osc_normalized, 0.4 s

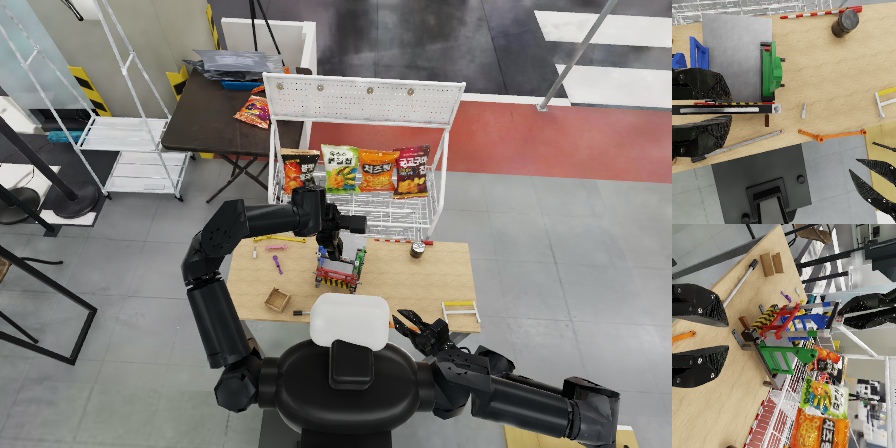R 267 -186 192, 69 58 -43, 64 -77 0, 23. L 434 13 280, -9 -25 -96, -98 21 3, 18. Camera -125 42 1408, 52 -1 -85, 2 -100 3

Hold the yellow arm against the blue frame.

[0.000, 0.000, 0.000, 0.000, 0.000, 0.000, 0.50, 0.028, 0.078, 0.256, -0.002, 0.001, 0.006, 0.62]
